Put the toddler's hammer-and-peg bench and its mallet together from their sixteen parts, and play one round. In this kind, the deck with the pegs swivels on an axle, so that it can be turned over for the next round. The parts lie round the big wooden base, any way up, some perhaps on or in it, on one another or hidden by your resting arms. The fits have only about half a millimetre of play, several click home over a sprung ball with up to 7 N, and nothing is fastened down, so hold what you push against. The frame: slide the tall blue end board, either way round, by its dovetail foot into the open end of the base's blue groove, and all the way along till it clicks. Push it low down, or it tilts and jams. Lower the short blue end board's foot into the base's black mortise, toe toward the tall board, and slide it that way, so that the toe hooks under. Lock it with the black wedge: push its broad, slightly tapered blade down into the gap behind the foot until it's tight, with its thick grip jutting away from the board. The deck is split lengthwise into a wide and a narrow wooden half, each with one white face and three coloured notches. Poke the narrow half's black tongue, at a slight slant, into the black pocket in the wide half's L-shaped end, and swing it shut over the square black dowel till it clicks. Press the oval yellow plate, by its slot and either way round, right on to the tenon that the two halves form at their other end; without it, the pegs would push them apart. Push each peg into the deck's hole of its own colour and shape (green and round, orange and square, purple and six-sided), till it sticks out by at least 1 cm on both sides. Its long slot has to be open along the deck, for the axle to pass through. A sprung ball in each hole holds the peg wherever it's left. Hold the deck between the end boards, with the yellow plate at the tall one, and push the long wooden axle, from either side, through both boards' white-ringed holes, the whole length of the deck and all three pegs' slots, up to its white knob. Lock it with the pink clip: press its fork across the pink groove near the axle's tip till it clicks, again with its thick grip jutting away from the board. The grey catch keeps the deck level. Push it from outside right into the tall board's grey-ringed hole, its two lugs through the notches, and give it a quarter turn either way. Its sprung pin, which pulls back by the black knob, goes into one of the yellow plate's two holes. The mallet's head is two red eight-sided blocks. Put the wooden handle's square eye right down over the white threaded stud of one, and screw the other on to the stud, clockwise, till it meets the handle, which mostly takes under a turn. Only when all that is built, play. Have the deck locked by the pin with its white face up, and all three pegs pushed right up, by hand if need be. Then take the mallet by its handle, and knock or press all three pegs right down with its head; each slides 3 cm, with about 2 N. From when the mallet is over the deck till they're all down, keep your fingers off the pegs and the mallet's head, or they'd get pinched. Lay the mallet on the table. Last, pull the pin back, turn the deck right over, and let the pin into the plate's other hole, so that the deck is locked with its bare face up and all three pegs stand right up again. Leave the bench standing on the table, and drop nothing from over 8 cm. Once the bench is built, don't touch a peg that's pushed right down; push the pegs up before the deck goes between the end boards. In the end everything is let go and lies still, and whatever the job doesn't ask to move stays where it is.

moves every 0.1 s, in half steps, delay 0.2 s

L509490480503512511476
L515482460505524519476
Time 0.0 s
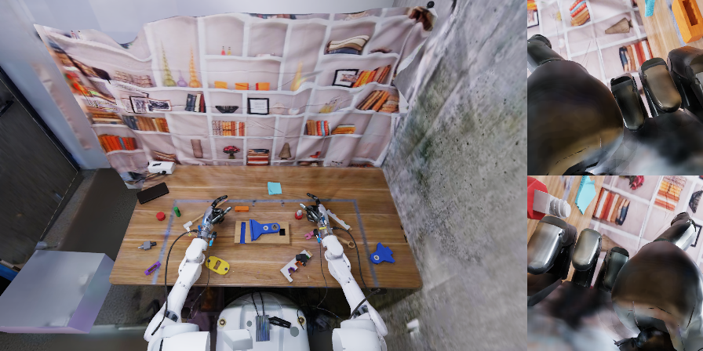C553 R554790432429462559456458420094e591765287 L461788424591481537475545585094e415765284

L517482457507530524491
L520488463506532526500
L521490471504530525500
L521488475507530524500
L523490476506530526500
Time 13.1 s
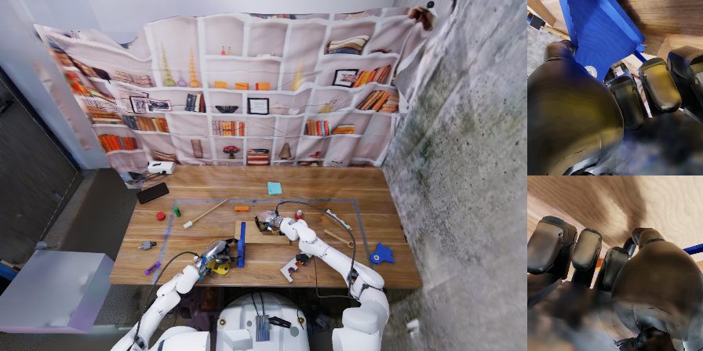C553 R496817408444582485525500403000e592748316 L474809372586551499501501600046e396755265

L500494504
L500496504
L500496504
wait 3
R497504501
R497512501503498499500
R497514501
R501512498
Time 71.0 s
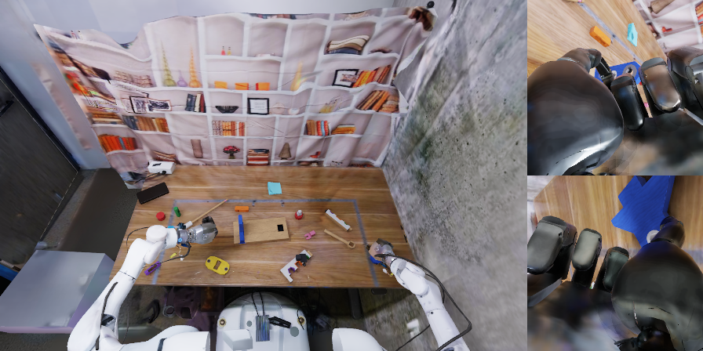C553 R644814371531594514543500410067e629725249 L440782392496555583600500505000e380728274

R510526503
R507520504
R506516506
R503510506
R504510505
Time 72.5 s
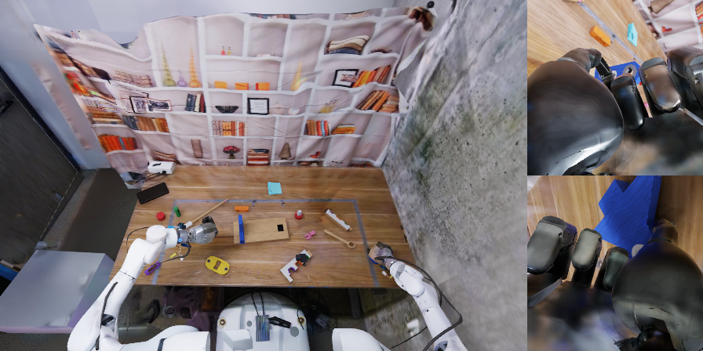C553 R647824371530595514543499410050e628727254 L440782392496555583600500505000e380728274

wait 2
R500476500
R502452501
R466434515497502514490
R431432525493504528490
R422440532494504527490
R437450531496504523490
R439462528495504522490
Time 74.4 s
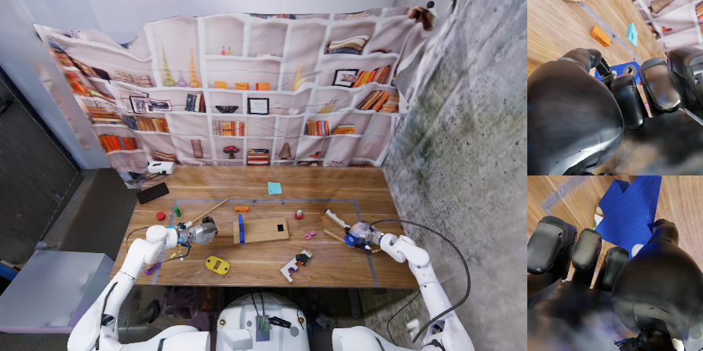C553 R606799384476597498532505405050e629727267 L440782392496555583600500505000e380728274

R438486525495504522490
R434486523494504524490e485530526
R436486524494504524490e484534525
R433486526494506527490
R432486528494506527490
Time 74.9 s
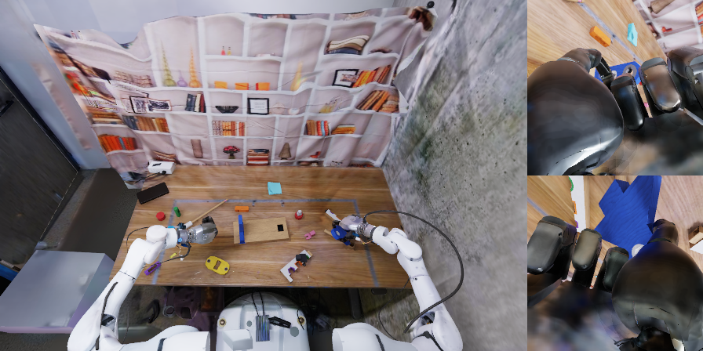C553 R589794389456590493528506404050e626732274 L440782392496555583600500505000e380728274

R434492523494504524490
R434492523494504524490
R429494525493506526490
R432494524493504526490
R430496523493504526490
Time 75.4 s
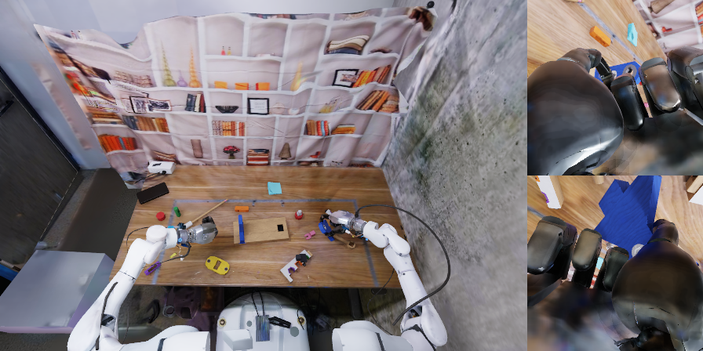C553 R573791395437577491522506403050e622739280 L440782392496555583600500505000e380728274

R431496525493506526490
R433498522494504524490
R431500521493504526490
R428502522492506527490
R431504521493504526490
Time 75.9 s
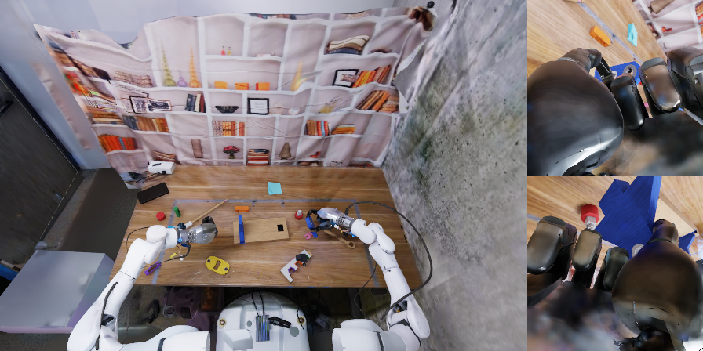C553 R557790400422561489517504402050e615747285 L440782392496555583600500505000e380728274

R430504523493504526490
R429504525494506527490
R430506523493504526490
R436514519494504524490
R446514518495504520490
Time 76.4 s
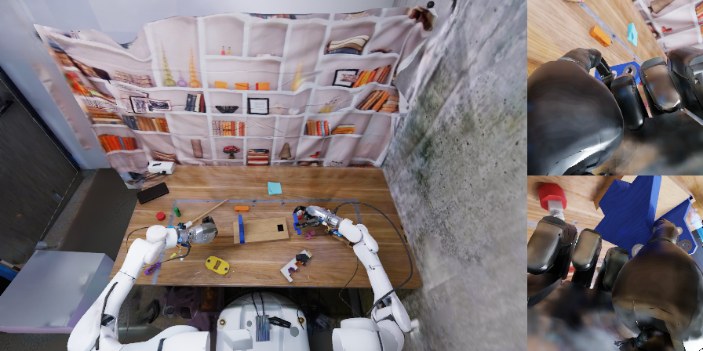C553 R540791405410542489513501401050e606754290 L440782392496555583600500505000e380728274

R452514512495504518490
R461512513495502513490
R469510510496502511490
R480504507498502508490
R488508505
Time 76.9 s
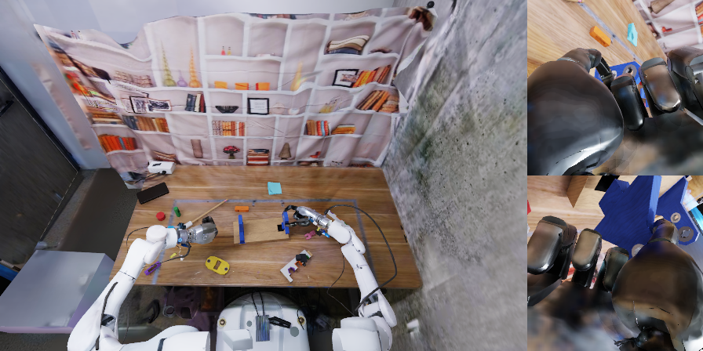C553 R530795408405529490510498401050e598759294 L440782392496555583600500505000e380728274

R494512503
R494516503
R493516501501500503490
R492516502
R495516502
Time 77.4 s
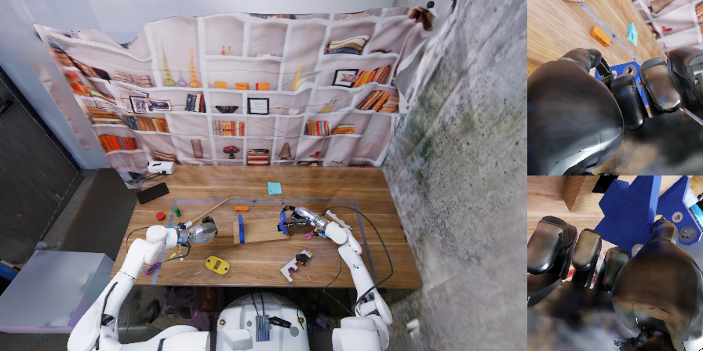C553 R528797409404527490510498401050e596759295 L440782392496555583600500505000e380728274

R496508503
R497502501
hold
hold
hold
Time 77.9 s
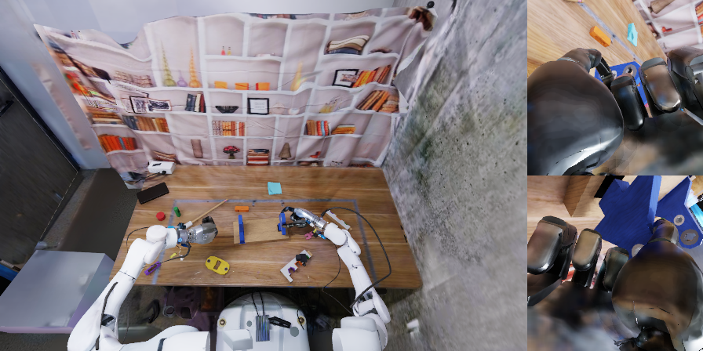C553 R528799409404527490510498400050e595760297 L440782392496555583600500505000e380728274

hold
R496506503499500502490
R496512503499498502490
R498512503
R499504502
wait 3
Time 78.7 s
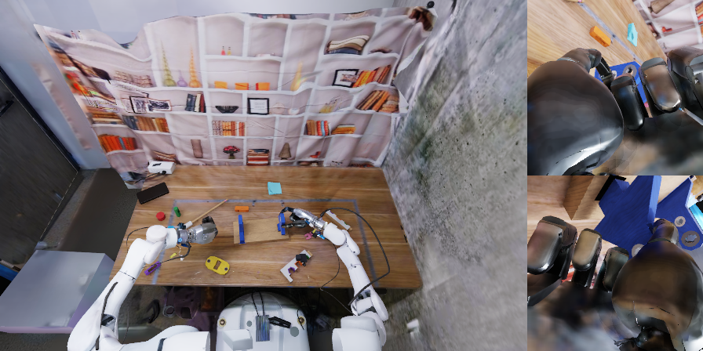C553 R527801409404526489511498401050e593760298 L440782392496555583600500505000e380728274

hold
R502504501
R503508502
R502506501
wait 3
R499504502502498501490
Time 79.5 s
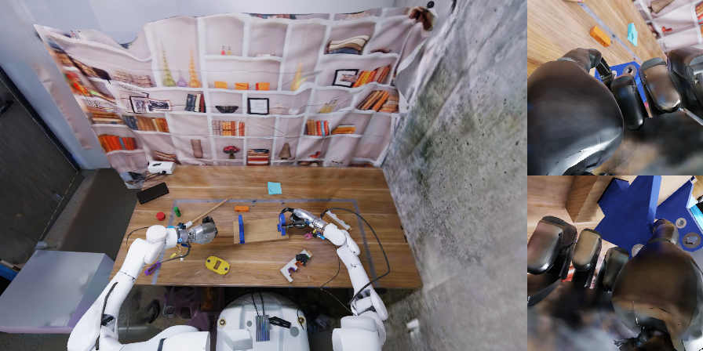C553 R527802409404526489511498401050e593759299 L440782392496555583600500505000e380728274

R499508502
R501512503
R502514501
R502516501
R502516501
R500510500
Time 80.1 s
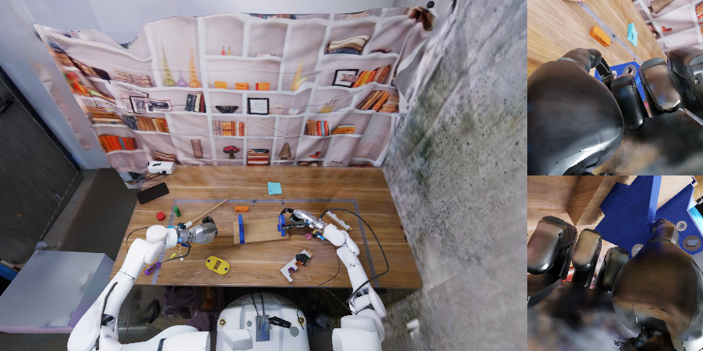C553 R527805409404526488512499401050e592759301 L440782392496555583600500505000e380728274

R500508500
R500510500
R500510500
R502506501
hold
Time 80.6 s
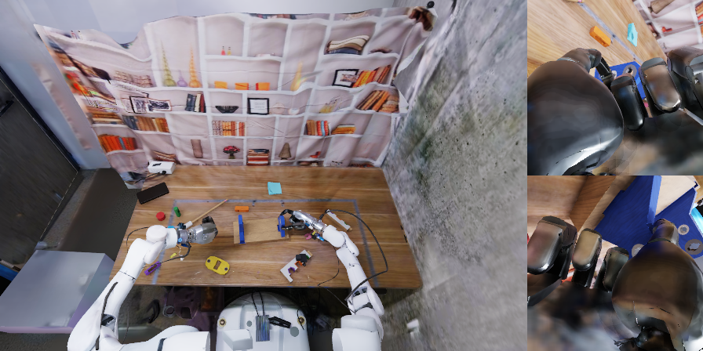C553 R527807409404526488512499401050e591759302 L440782392496555583600500505000e380728274

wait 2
R497502501
R493502501
R488500500
R486500497
R484500496
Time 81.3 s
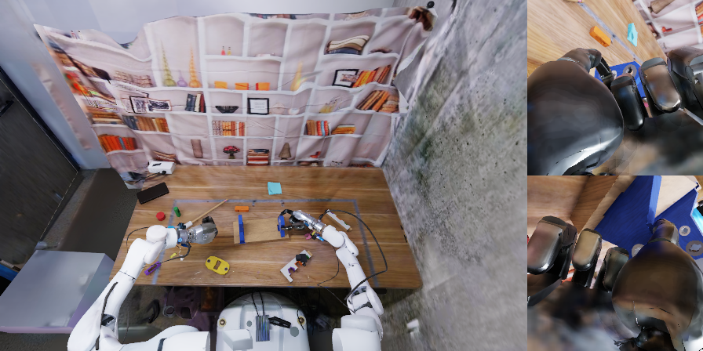C553 R526807410404526489511499401050e590759302 L440782392496555583600500505000e380728274

R486500497
R490500497
R495500497
R495500497
R495500497
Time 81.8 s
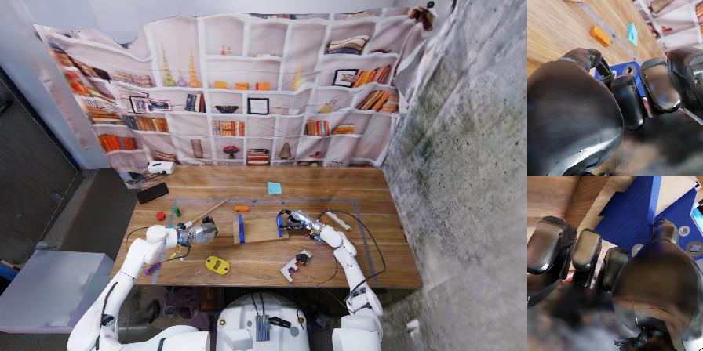C553 R524807409404526489511499401050e590760301 L440782392496555583600500505000e380728274

R495500497
R497500498
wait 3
R498500499500500500514
R500500500500500500514
R500500500500500500513
hold
R504500500
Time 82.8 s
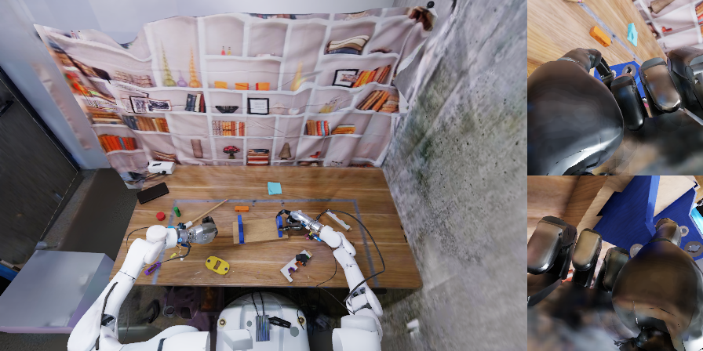C553 R523807409404526488512499401058e590760301 L440782392496555583600500505000e380728274

R504500500
R504500500
R503502502
hold
hold
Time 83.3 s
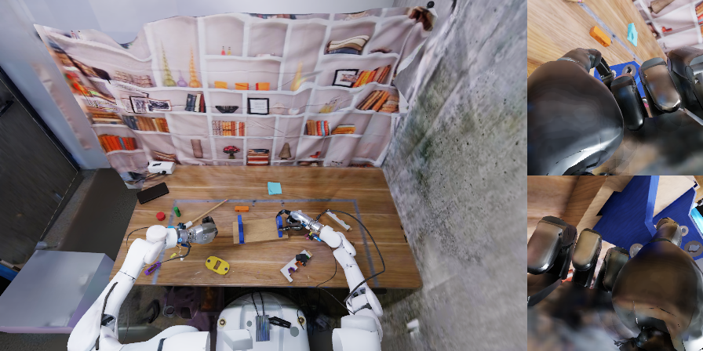C553 R524807409404526489511499401058e590760301 L440782392496555583600500505000e380728274

hold
hold
R519486504
R538474505
R550462505
R547460501
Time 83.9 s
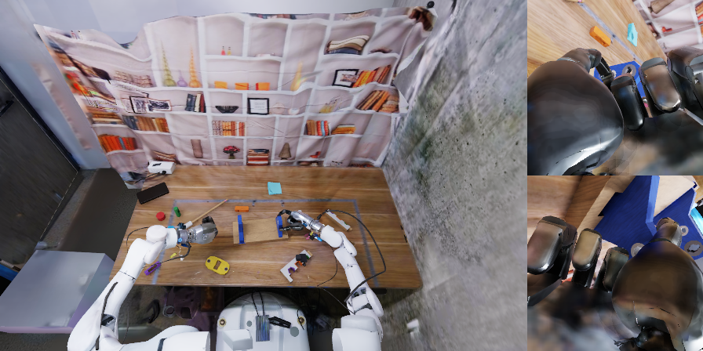C553 R527805409404526488512498401058e592759300 L440782392496555583600500505000e380728274

R542458494
R541460488
R530480471502502485482
R521504454503502470482
R511512440504500463492
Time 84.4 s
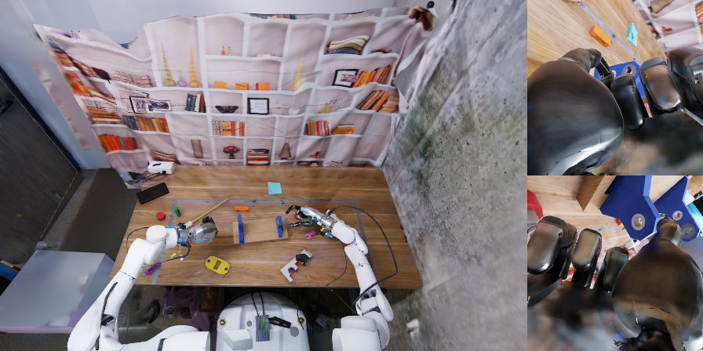C553 R537796408405529490510499401051e599757295 L440782392496555583600500505000e380728274

R511512440504500463500
R510510441503500465500
R510510441503500465500
R510510441502500464500
R508510440503500463500
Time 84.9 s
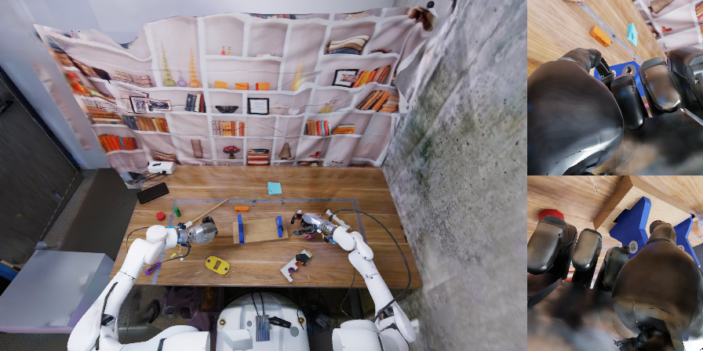C553 R541799396419558492509499400041e610754280 L440782392496555583600500505000e380728274

R508510440503500463500
R506510439503498465500e532466467
R506512439503498465500e529466473
R507514438502500464500
R502514439500500468500
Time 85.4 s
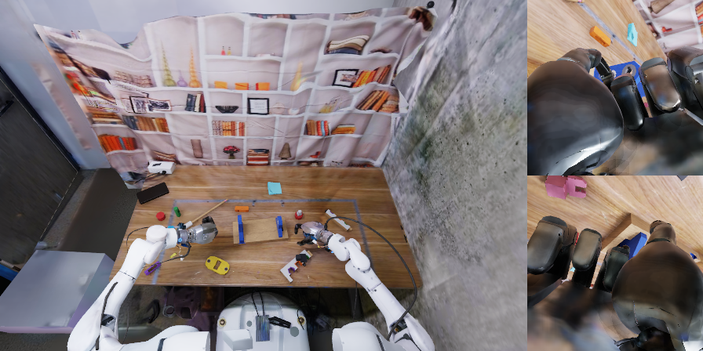C553 R545801384443582496507501400041e617748271 L440782392496555583600500505000e380728274

R499512449500498475500
R498512458500498479500
R498510471498500487500
R495508476499500490500
R501506482500500488500
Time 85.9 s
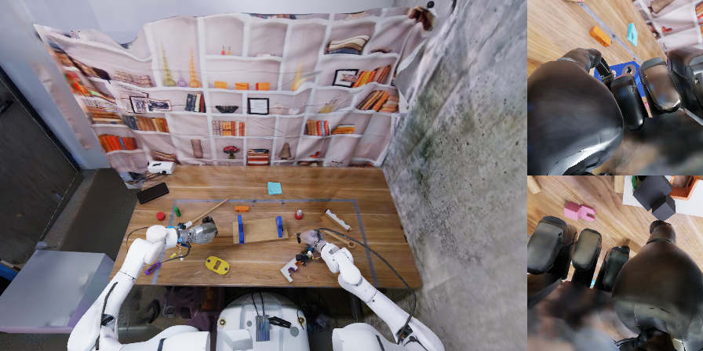C553 R547803374462592497507500400041e621744269 L440782392496555583600500505000e380728274

R500506479499498490500
R499504481500498491500
R501504482500500491500
R498508478499500490500
R499508481499500493500
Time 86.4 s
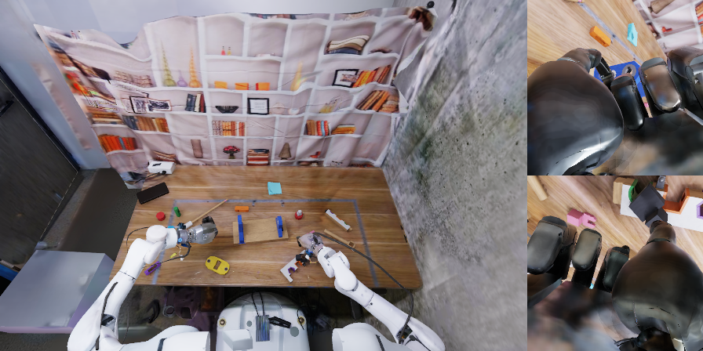C553 R548804370471596499506501400041e621743269 L440782392496555583600500505000e380728274

R497504489
R498502495
R499502497
R499502497
hold
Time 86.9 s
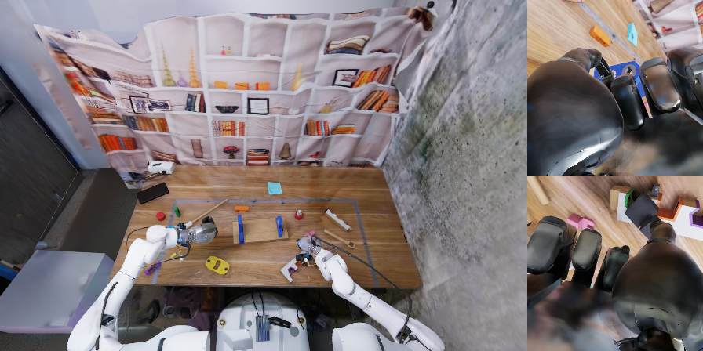C553 R548805368474596498506500400041e620744269 L440782392496555583600500505000e380728274

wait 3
R497518498
R492534498498498499500
R489538496
R491530500
R493524501
R494522499500498500500
R494516499
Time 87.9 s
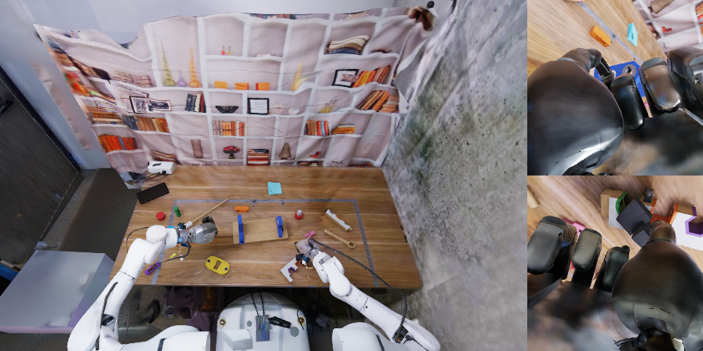C553 R546812368474597498507499400041e619746269 L440782392496555583600500505000e380728274

R495514502
R495514502
R495514502
R496512500
R497508501502500501460
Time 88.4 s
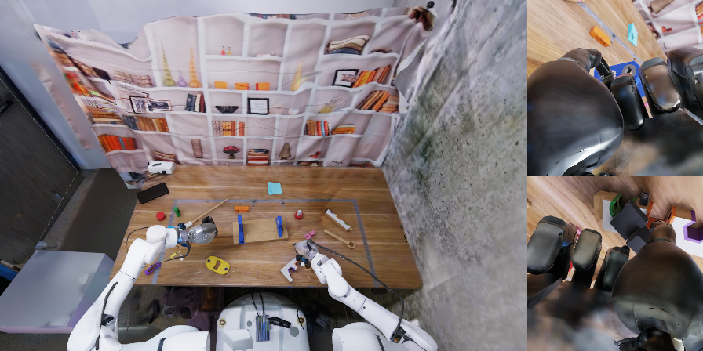C553 R545815368475597497508499400041e618747269 L440782392496555583600500505000e380728274

R497504501502500501460
R498504499500500500482
R498502499500500500482
R500502500499500502482
hold
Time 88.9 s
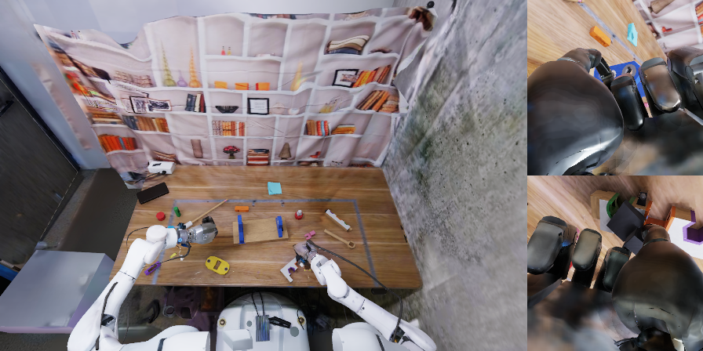C553 R545816368474597498508500400020e617748269 L440782392496555583600500505000e380728274

hold
hold
hold
R501478498
R501454498
R524448514501486498490
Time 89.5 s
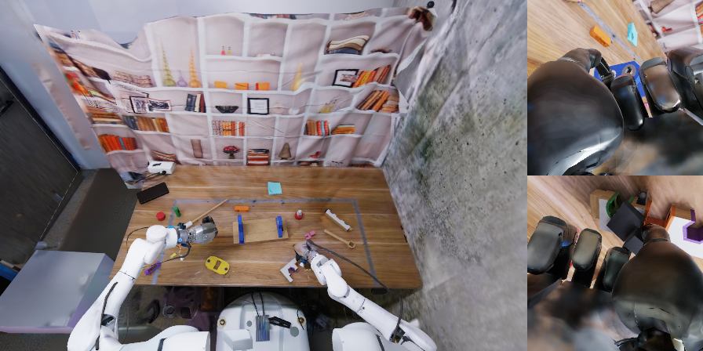C553 R545816367474596497508499400020e619745269 L440782392496555583600500505000e380728274

R548460525504472497490
R575470537507466495490
R581480536505466496490
R582494534503466495490e518454505
R580504533503468495490e504486509
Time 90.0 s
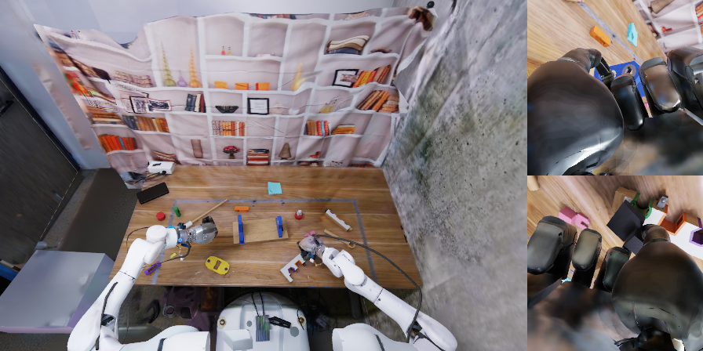C553 R554808371474596491531500405020e626733271 L440782392496555583600500505000e380728274

R569516529502470497490
R560518529503474499490
R548518525501480498490e491520525
R538516519501484498490e487530520
R522510517502488501490
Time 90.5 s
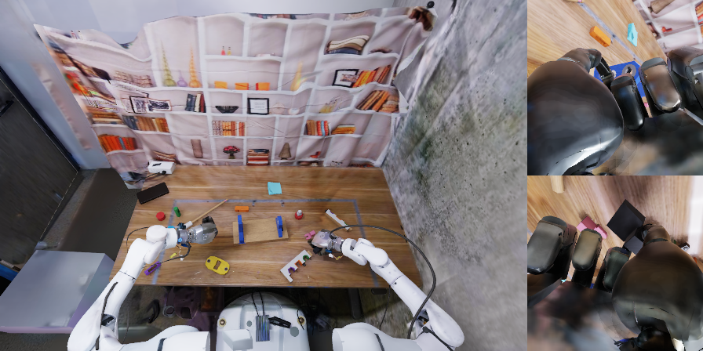C553 R570813376481597486554499416020e628728275 L440782392496555583600500505000e380728274

R516506516502490501490
R514506512502492501490
R510506510502494501490
R509506509500494500490e489518512
R507504508500494500490e489520512
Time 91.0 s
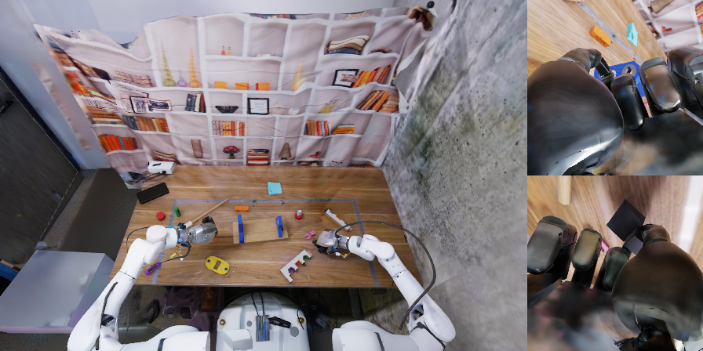C553 R575816378482597485561500421020e625732279 L440782392496555583600500505000e380728274

R508500511502494501490
R507498513503494502490
R502498508
R498496503
R496496503
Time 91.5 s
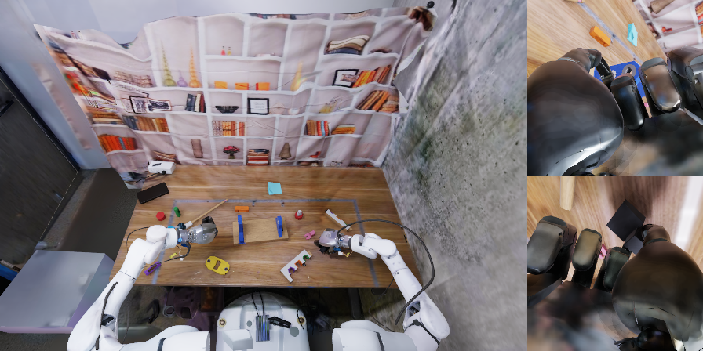C553 R577818379483597485565500424020e624735281 L440782392496555583600500505000e380728274

R496496503
R496496503
R496496503
R497496501
hold
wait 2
